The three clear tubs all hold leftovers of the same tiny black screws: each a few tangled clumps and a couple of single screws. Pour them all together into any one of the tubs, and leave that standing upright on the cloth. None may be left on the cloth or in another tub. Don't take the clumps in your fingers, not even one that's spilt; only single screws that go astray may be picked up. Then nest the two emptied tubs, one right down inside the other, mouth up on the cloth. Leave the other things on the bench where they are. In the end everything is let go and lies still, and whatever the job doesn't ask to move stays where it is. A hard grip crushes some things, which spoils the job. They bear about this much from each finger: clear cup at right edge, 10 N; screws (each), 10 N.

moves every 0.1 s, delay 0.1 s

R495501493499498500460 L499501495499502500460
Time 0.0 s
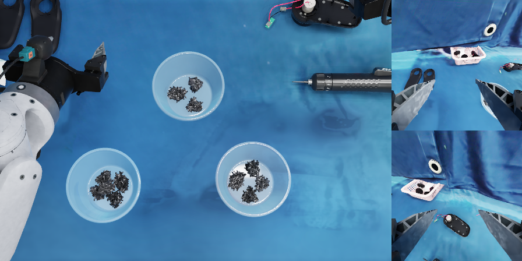C577 R563664352473557578595503531082e609614230 L447666324514559580599496486083e407648203

R491502487498497500460 L498503489498505500460
R479507470496492501462 L495508478495511499462e461468488
R470511457494488501482 L493511469493516499481e449451486
R462517443491483501493 L487517463491521501492
R457520436489480501500 L488521458489525500500
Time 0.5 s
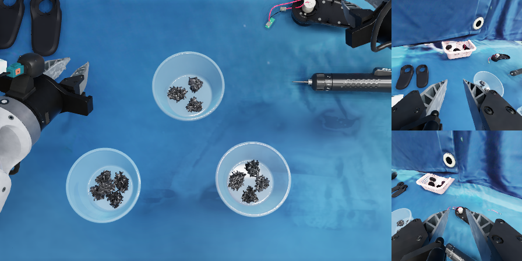C577 R553666339461561569590507544032e612610226 L448668314531563571594490467032e394636199

R456524433488478500500 L485525459488525501500
R456525433487477500500 L485527461488525501500e472443511
R457528435487476501500 L487529463488526500500e480454521
R457530437487475502500 L487532463488526500500
R463533447488478502500 L490531471490523500500
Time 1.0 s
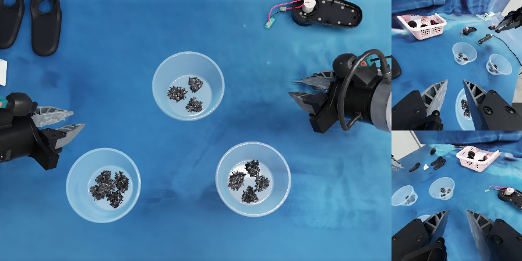C577 R532679305439572534565520573032e613607223 L445680293560572535568477431031e380612201

R469532458489481502500 L494528479492519499500
R480524475493487502500 L500519490495512498500
R488517488496492502500 L502513496497507499500
R495509496498497501500 L501506499499503500500
R497503499
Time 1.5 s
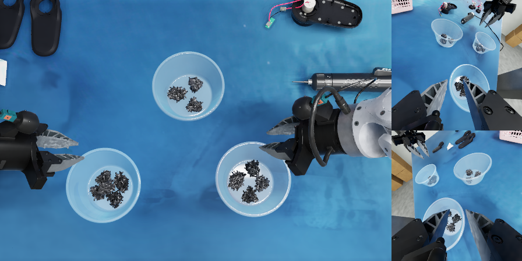C577 R522691289433574507544533584032e610615227 L443691284567574510548468419031e381616208

hold
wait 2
R504502504 L502502506
R508505508 L505504512
R505517504 L508515508
R500527498 L509526502
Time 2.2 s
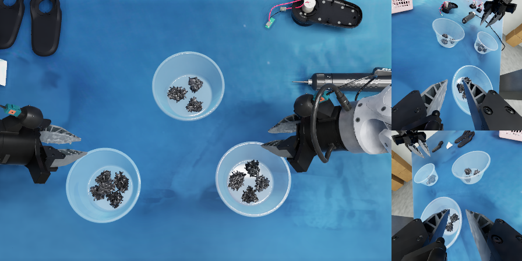C577 R523693291432573507544533584032e609616228 L444693287567574510548468418031e382619210

R497526493 L507526496
R497520493 L506520495
R498513496 L503513497
R498509496 L502509496
R499503498501499500475 L500503498500500500475
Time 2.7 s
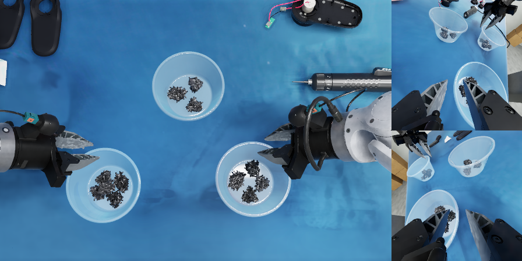C577 R523702289432573507544533583032e607620228 L447702286567574510548468418031e385625211

R500501499501499500475 L500501499500500500475
R500500499500500500487 L500500499500500500487
hold
hold
hold
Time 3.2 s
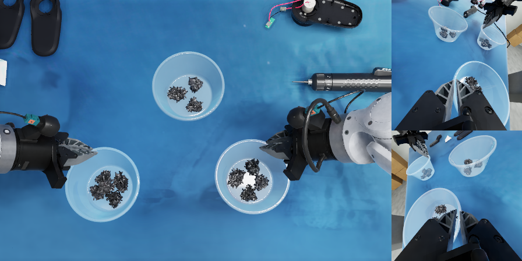C577 R522703289432573507544533584003e607621228 L447703286567573510548468418003e385625210

hold
R502500499500504500517 L500500500500500500516
R504500499500508499517 L500500500500500500516
R506499496500512500510 L500500500500500500510
R507499494500515500500
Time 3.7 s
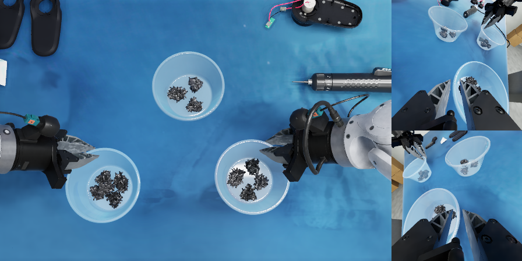C577 R523703289433574511549532581019e608620227 L447703285567573510548468418018e385625210

R506500493499511500486 L500499500500500500487
R503500494499506500486 L500499500500500500487
R501499499500503500494 L500500500500500500494
hold
hold
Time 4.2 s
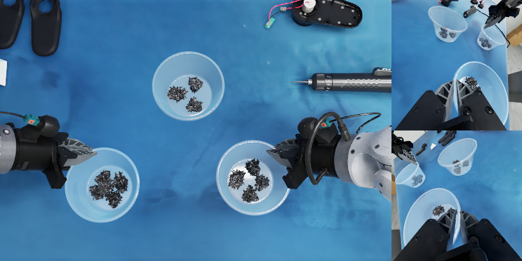C577 R525703287436574522562532572004e610616222 L447703285567573510548468418003e385625210

hold
R500497500
R500495500
R500490501
R499486502
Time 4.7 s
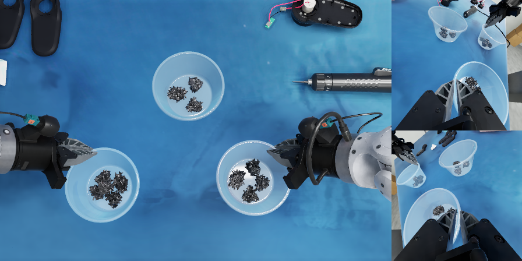C577 R525702287436574522562533572004e611615222 L447703285567573510548468418003e385625210

R497474507501499500500
R496464510502498499500
R491456523506494497500
R486454531509491494500
R478457542512487494500
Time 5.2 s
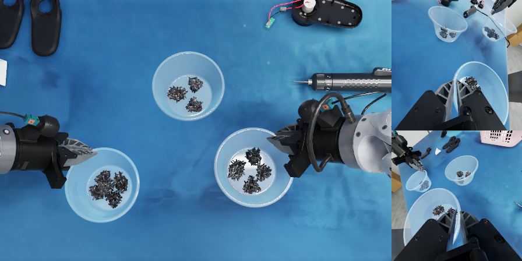C577 R523687292438576520559528576004e611612224 L447703285567573510548468418003e385625210

R473462546513485494500
R470469550514485494500
R467473550514483495500
R466479550515483495500
R466481551516483496500
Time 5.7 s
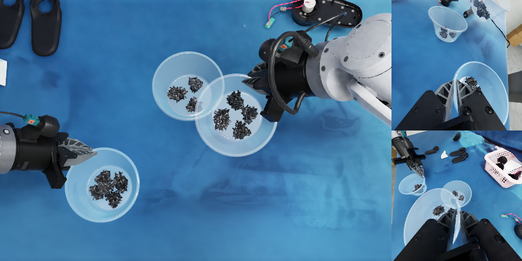C577 R513674311442578521540506591004e603618240 L447703285567573510548468418003e385625210

R465486548517483496500
R467489549518484496500
R467493546519486497500
R468495546520487497500
R472498538519490498500
